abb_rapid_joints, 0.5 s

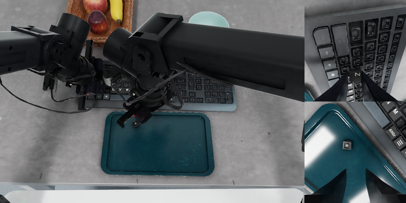R joints 54 114 92 -62 0 7, 236 14 84, 2 8 -100, 73 -68 -4, 24. L joints -22 100 59 -26 9 -105, 345 136 44, 29 -28 -92, 94 -9 32, 14. Camera -33 5 623, 48 0 -87, -1 -100 0
T_ROB_R: MoveAbsJ [53.6,113.9,91.7,-62.2,-0.4,6.7], vmax, fine, tool0;
T_ROB_R: g_MoveTo 23.8;
T_ROB_L: MoveAbsJ [-22.2,99.7,58.9,-25.9,9.2,-104.9], vmax, fine, tool0;
T_ROB_L: g_MoveTo 14.0;

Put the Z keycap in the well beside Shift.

T_ROB_R: MoveAbsJ [54.2,120.2,100.4,-70.6,1.0,10.0], vmax, fine, tool0;
T_ROB_R: g_MoveTo 23.0;
T_ROB_L: MoveAbsJ [-23.3,103.1,63.7,-32.5,5.8,-109.9], vmax, fine, tool0;
T_ROB_L: g_MoveTo 7.3;
